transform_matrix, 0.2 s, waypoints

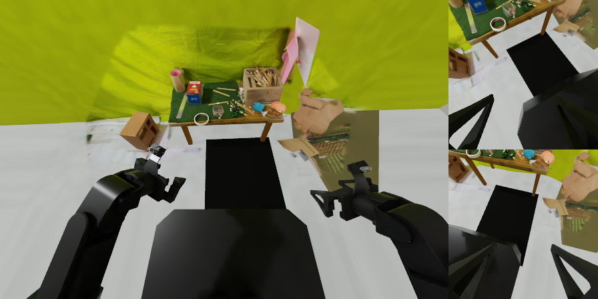R 332 -285 174, 59 18 -79, 29 -96 0, 99. L 379 201 175, 54 -29 -79, -47 -88 0, 99. Base. Camera 220 27 605, 50 0 -87, 0 -100 0
right matrix: 0.754 0.292 0.588 0.332 0.229 -0.956 0.181 -0.285 0.616 -0.002 -0.788 0.174; gripper: 0.099
left matrix: 0.699 -0.469 0.540 0.379 -0.370 -0.883 -0.288 0.201 0.612 0.002 -0.791 0.175; gripper: 0.099
base: 0.000 0.000 0.000

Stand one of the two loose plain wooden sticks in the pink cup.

right matrix: 0.755 0.291 0.588 0.332 0.228 -0.957 0.181 -0.285 0.615 -0.003 -0.788 0.174
left matrix: 0.698 -0.468 0.541 0.379 -0.370 -0.884 -0.287 0.201 0.613 0.000 -0.790 0.175
base: 0.010 0.003 0.000
